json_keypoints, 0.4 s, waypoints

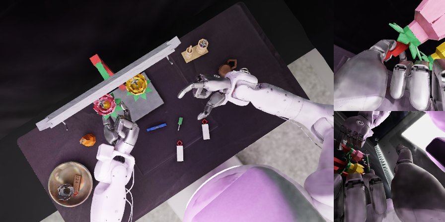R 395 -84 278, -14 99 -1, -97 -14 -18, 80, tips -64 -48 198, -61 -143 198, -27 -77 97, -7 -80 91, 11 -88 81. L 550 129 252, 97 -9 21, -9 -100 0, 14, tips -45 84 190, -45 107 191, -27 77 97, -6 80 92, 12 87 83. Camera 379 24 1045, 6 -5 -100, -58 -81 0
{"right": {"points": [411.7, -203.3, 279.3, 443.8, -77.7, 287.1, 346.9, -91.2, 268.7], "thumb": [-64.3, -48.1, 197.8], "index": [-61.3, -143.1, 198.2], "middle": [-27.1, -77.3, 96.6], "ring": [-6.6, -79.8, 90.8], "little": [11.1, -87.8, 80.9]}, "left": {"points": [433.2, 139.8, 227.1, 548.5, 111.8, 251.8, 551.7, 145.5, 251.9], "thumb": [-44.9, 83.7, 190.0], "index": [-45.3, 106.6, 191.1], "middle": [-27.2, 77.1, 97.1], "ring": [-6.4, 80.3, 92.3], "little": [12.0, 87.4, 83.2]}}

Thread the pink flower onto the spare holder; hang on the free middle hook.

{"right": {"points": [411.6, -203.1, 279.3, 444.7, -77.3, 287.4, 345.9, -91.1, 268.7], "thumb": [-64.3, -48.3, 197.8], "index": [-61.2, -142.9, 198.3], "middle": [-27.1, -77.3, 96.5]}, "left": {"points": [433.3, 140.4, 225.8, 547.1, 100.3, 250.5, 553.0, 156.1, 250.7], "thumb": [-45.6, 82.4, 190.7], "index": [-45.3, 106.5, 191.1], "ring": [-6.5, 80.3, 92.2]}}
